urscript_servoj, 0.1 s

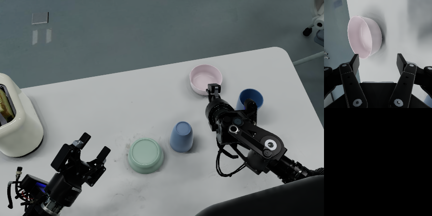R joints 35 -5 50 74 -53 -44 -44, 518 -192 84, 71 -10 -70, -69 9 -71, 66. L joints 2 26 -66 -83 43 -39 -25, 386 154 235, 67 -72 20, 11 36 93, 86. Camera 87 60 914, 46 -10 -88, -21 -98 0
servoj([0.6048, -0.0937, 0.8761, 1.2910, -0.9217, -0.7711, -0.7653]) # right
rq_move(62) # right
servoj([0.0294, 0.4492, -1.1464, -1.4543, 0.7566, -0.6880, -0.4399]) # left
rq_move(3) # left

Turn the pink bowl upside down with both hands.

servoj([0.6169, -0.0362, 0.9228, 1.2183, -0.9648, -0.7748, -0.7506]) # right
rq_move(2) # left
